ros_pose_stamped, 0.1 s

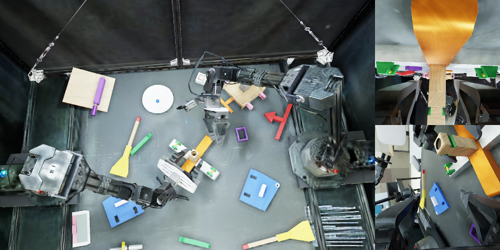R 73 -105 117, -89 9 -45, 46 16 -87, 67. L 35 -28 56, 65 -56 -51, 64 77 -3, 53. Camera -160 -4 981, 32 -1 -95, -7 -100 -1
right_pose: {position: {x: 0.0735, y: -0.1051, z: 0.1173}, orientation: {x: -0.568, y: -0.634, z: 0.310, w: 0.423}}
right_gripper: {position: 0.0669}
left_pose: {position: {x: 0.0350, y: -0.0283, z: 0.0559}, orientation: {x: 0.286, y: 0.822, z: -0.180, w: 0.459}}
left_gripper: {position: 0.0528}

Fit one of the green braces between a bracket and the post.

right_pose: {position: {x: 0.0734, y: -0.1051, z: 0.1174}, orientation: {x: -0.568, y: -0.634, z: 0.310, w: 0.423}}
right_gripper: {position: 0.0680}
left_pose: {position: {x: 0.0256, y: -0.0189, z: 0.0627}, orientation: {x: 0.288, y: 0.821, z: -0.179, w: 0.459}}
left_gripper: {position: 0.0531}
